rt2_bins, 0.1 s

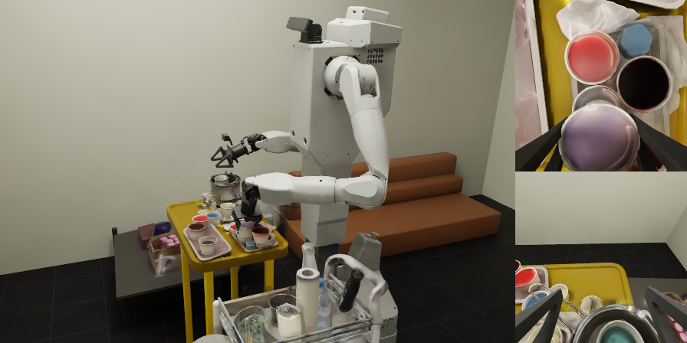R 441 -249 226, 93 0 -36, 0 -100 0, 89. L 421 130 71, 0 -35 -94, -100 -2 0, 64. Camera 942 1774 937, -31 -89 -34, -94 33 0

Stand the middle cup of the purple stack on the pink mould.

0 128 128 128 128 128 128 0 128 128 132 128 128 128 74
